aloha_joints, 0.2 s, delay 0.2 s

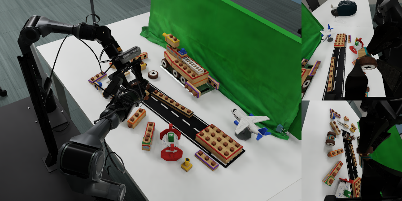R joints 39 63 -42 18 15 -80, 257 -70 230, 62 59 -51, 66 -6 75, 13. L joints -34 89 -73 -46 49 73, 271 -25 232, 16 -74 -65, -99 -14 -8, 50. Camera -192 -832 994, 41 62 -67, 84 -55 0
[-0.599, 1.550, -1.281, -0.797, 0.852, 1.275, 0.51, 0.674, 1.103, -0.732, 0.310, 0.257, -1.403, 0.13]

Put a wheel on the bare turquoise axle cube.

[-0.628, 1.572, -1.301, -0.795, 0.832, 1.252, 0.09, 0.695, 1.103, -0.741, 0.282, 0.248, -1.368, 0.00]
